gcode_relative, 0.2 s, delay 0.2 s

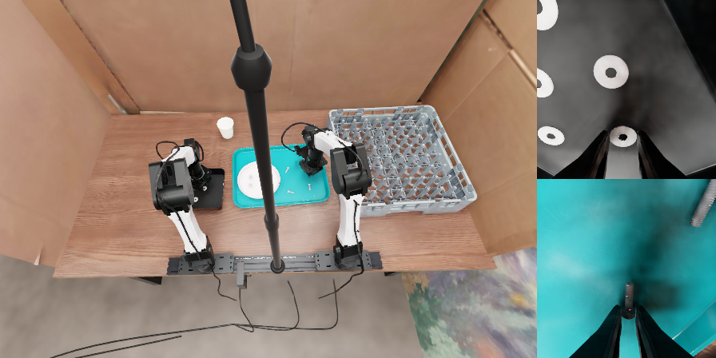R 372 -170 22, -3 -1 -100, 50 -86 -1, 10. L 320 295 21, -3 -2 -100, 79 -62 -1, 20. Camera -187 10 989, 49 0 -87, -2 -100 -2

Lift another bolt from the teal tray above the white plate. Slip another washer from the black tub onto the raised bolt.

T1 G91 G1 X-10.8 Y8.7 Z4.7 A3.8 B-2.0 C0.6 S0.0
T2 G91 G1 X-0.3 Y-7.5 Z21.7 A-0.8 B0.3 C0.5 S9.4
